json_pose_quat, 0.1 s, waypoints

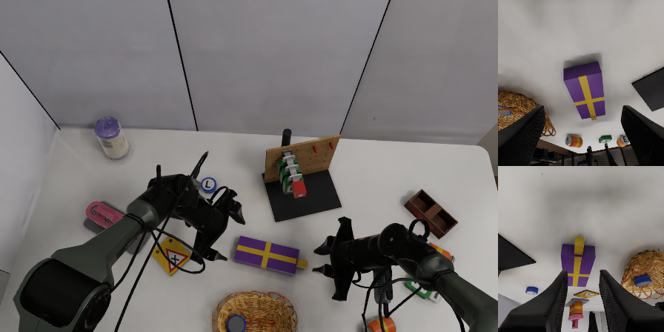R 296 -129 91, 8 48 -87, -99 11 -3, 33. L 337 68 98, -10 -43 -90, 92 -39 9, 81. Camera 76 8 942, 46 3 -89, 5 -100 -1
{"right": {"position": [0.296, -0.129, 0.091], "rotation": [0.197, -0.648, 0.719, 0.159], "gripper": 0.033}, "left": {"position": [0.337, 0.068, 0.098], "rotation": [0.160, 0.818, 0.528, -0.163], "gripper": 0.081}}

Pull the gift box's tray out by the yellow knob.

{"right": {"position": [0.301, -0.121, 0.073], "rotation": [0.196, -0.617, 0.743, 0.169]}, "left": {"position": [0.341, 0.062, 0.085], "rotation": [0.167, 0.749, 0.610, -0.199], "gripper": 0.082}}
